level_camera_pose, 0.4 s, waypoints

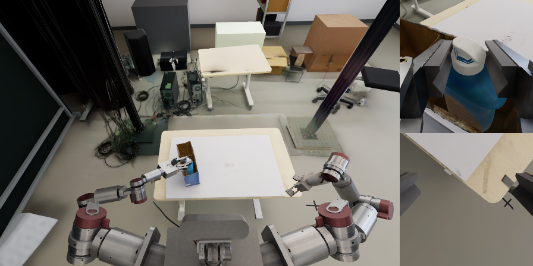R 492 1031 436, 0 96 29, 76 -19 62, 82. L -98 1015 598, 65 47 60, 68 0 -73, 31. Camera 1216, -2 78 63, 100 2 0
R623758359500596529576481562082 L476754400565547560568500427031

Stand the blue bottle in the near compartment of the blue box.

L476757399565547560568499427000
